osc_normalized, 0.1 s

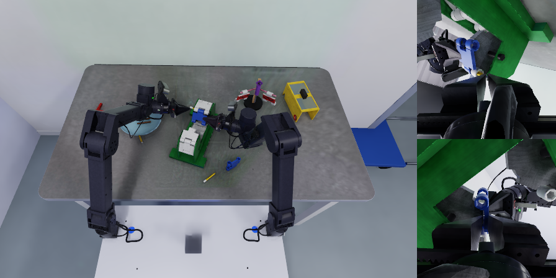R 434 -46 113, 31 95 -2, -77 27 58, 6. L 476 34 128, 19 -94 -29, 86 30 -41, 0. Camera -166 -34 928, 52 -2 -85, -1 -100 2

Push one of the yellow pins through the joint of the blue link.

[-0.002, 0.003, 0.000, 0.000, 0.000, 0.000, 1.00, 0.000, 0.000, 0.000, 0.000, 0.000, 0.000, 1.00]
